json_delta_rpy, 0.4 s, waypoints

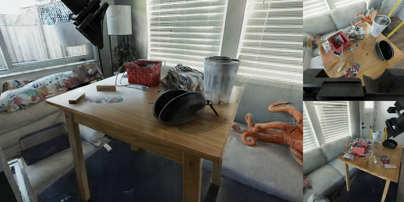R 364 86 192, 66 -11 -75, -22 -97 -5, 60. Camera 105 -440 244, 62 67 -40, 73 -68 -1

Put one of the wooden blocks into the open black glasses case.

{"arm": {"position": {"x": 11.1, "y": 61.4, "z": -64.9}, "rotation": {"roll": -0.1, "pitch": 10.4, "yaw": -17.3}, "grip": 0.64}}
